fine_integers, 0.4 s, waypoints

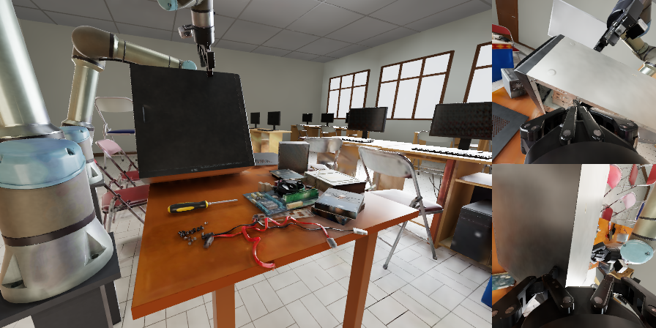R 497 62 464, 31 55 -78, 7 80 59, 82. L 541 186 350, -22 -87 -44, -93 6 36, 0. Camera 82 -757 271, 59 77 -24, 79 -61 0
49738,6212,46356,2332,27205,8737,8201,54083,18594,35030,15801,-13424,5709,25

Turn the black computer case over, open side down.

50363,8384,46206,2351,27210,8707,8221,54678,20547,34010,16385,-12760,5060,52
